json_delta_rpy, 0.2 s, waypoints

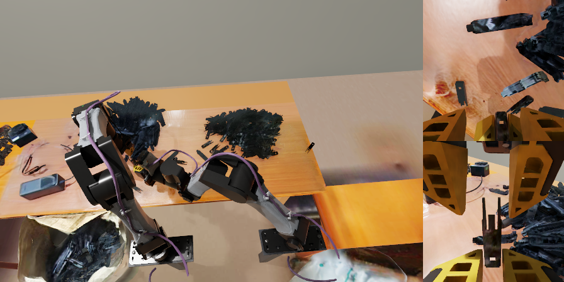R 287 307 75, 48 88 -8, 88 -48 1, 11. L 304 349 103, -6 -6 -100, 85 -52 -2, 39. Camera -117 47 826, 54 -3 -84, -7 -100 -2

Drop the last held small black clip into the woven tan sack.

{"right": {"position": {"x": 0.1, "y": 0.1, "z": 0.2}, "grip": 0.00}, "left": {"position": {"x": -9.4, "y": -28.0, "z": 5.3}, "rotation": {"roll": -0.5, "pitch": -0.8, "yaw": 2.5}, "grip": 0.43}}
